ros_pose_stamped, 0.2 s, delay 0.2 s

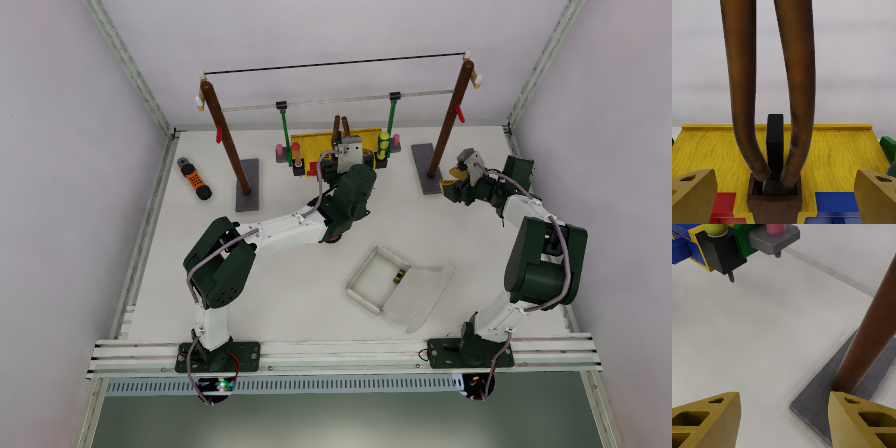R 422 -289 143, 64 65 -41, 72 -69 3, 42. L 427 -13 244, 99 6 -15, 7 -100 1, 70. Camera -172 10 950, 50 0 -87, -1 -100 -1
right_pose: {position: {x: 0.4219, y: -0.2886, z: 0.1433}, orientation: {x: -0.768, y: -0.336, z: -0.506, w: 0.202}}
right_gripper: {position: 0.0421}
left_pose: {position: {x: 0.4268, y: -0.0130, z: 0.2436}, orientation: {x: -0.759, y: -0.029, z: -0.651, w: 0.018}}
left_gripper: {position: 0.0700}

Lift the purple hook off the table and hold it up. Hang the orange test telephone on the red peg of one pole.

right_pose: {position: {x: 0.4283, y: -0.3400, z: 0.1152}, orientation: {x: -0.840, y: -0.334, z: -0.402, w: 0.147}}
right_gripper: {position: 0.0408}
left_pose: {position: {x: 0.3697, y: -0.0010, z: 0.2555}, orientation: {x: -0.764, y: -0.036, z: -0.643, w: 0.038}}
left_gripper: {position: 0.0706}
